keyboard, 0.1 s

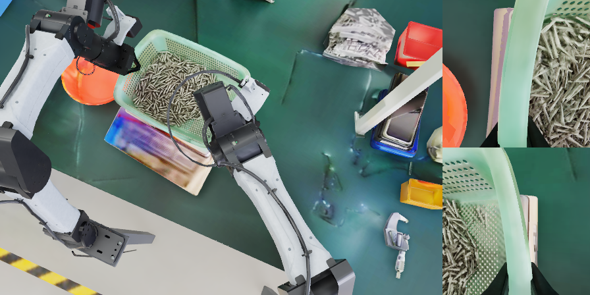R 31 679 287, 11 77 62, 85 25 -46, 14. L -220 697 421, 35 91 24, 87 -22 -44, 15. Camera 875, 0 96 28, 100 0 0

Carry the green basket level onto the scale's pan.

R> a1 f2 w1 x14 L> a1 f2 w1 x15
